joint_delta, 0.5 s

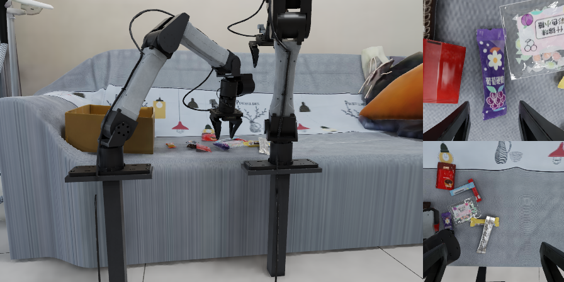R joints -12 77 99 -85 -5 -12, 272 -275 306, 46 -1 -89, 1 -100 2, 98. L joints -59 121 96 -62 -11 -71, 243 -113 55, 19 4 -98, 21 -98 0, 50. Camera -790 80 226, 97 -14 -18, -14 -99 0

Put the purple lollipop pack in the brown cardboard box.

L498502498496500498498
